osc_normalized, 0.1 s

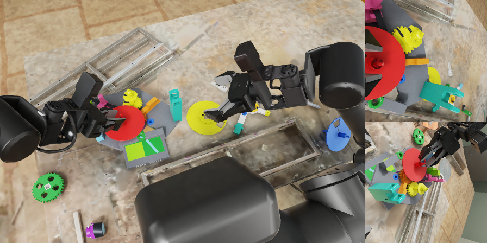R 374 -162 314, 51 67 -54, 79 -62 -2, 101. L 457 78 225, 29 -64 -71, -91 -42 0, 32. Camera 12 44 877, 48 -18 -86, -35 -94 0

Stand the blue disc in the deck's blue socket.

[-0.033, -0.093, -0.037, 0.021, 0.004, -0.048, -0.79, -0.011, 0.030, 0.035, 0.000, 0.000, 0.000, 0.40]
